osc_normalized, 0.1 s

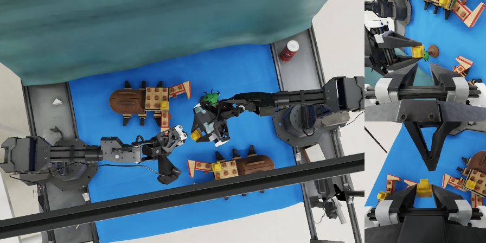R -10 -35 255, -23 64 -74, 95 30 -3, 31. L -14 22 283, 20 -68 -71, -21 68 -71, 26. Camera -193 47 1399, 20 -3 -98, -18 -98 0

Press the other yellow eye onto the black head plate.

[0.004, 0.003, 0.004, 0.000, 0.000, 0.000, 1.00, 0.000, 0.004, 0.005, -0.002, 0.004, 0.003, 0.25]
